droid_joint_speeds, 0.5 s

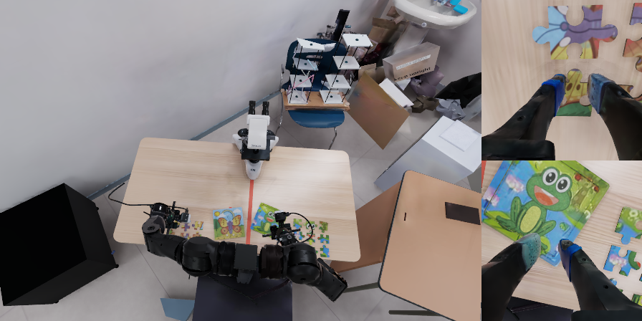R joints -17 42 -34 115 29 -29 -43, 197 -133 95, 49 11 -87, 23 -97 1, 20. L joints -31 -57 73 45 22 -41 -30, 199 349 17, -1 -20 -98, -100 2 1, 20. Camera -101 25 1319, 46 3 -89, 7 -100 1

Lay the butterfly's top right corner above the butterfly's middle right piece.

[0.00, 0.00, 0.00, 0.00, 0.00, 0.00, 0.00, 0.77, 0.13, -0.20, -0.11, 0.79, -1.33, -0.01, 1.31, 0.79]
